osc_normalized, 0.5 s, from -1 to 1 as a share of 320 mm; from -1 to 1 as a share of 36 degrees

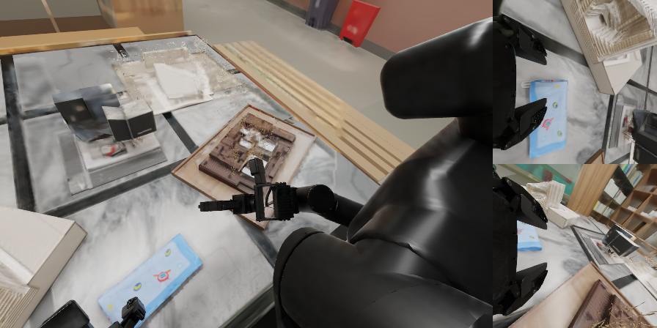R 359 177 121, 63 59 -50, 9 -70 -71, 82. L 231 507 80, 56 13 -82, 23 -97 0, 82. Camera 59 337 732, 46 -46 -75, -58 -80 13

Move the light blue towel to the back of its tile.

[-0.193, 0.187, -0.109, -0.229, 0.084, 0.202, -1.00, 0.000, 0.000, 0.000, 0.000, 0.000, 0.000, -1.00]
